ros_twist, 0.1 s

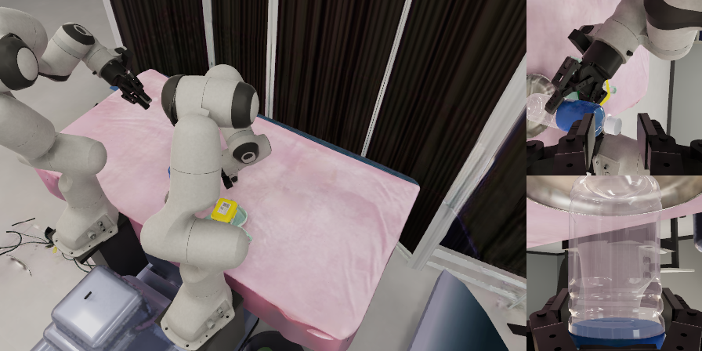R 239 64 99, -76 57 -30, -60 -80 0, 58. L 314 249 322, 5 -86 -50, 3 -50 86, 30. Camera -312 -667 1160, 53 37 -76, 58 -82 0

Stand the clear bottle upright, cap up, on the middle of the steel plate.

right_twist: {linear: {x: 0.004, y: -0.001, z: -0.028}, angular: {x: 0.00, y: 0.00, z: 0.00}}
right_gripper: {position: 0.018}
left_twist: {linear: {x: 0.000, y: 0.000, z: 0.000}, angular: {x: 0.00, y: 0.00, z: 0.00}}
left_gripper: {position: 0.030}
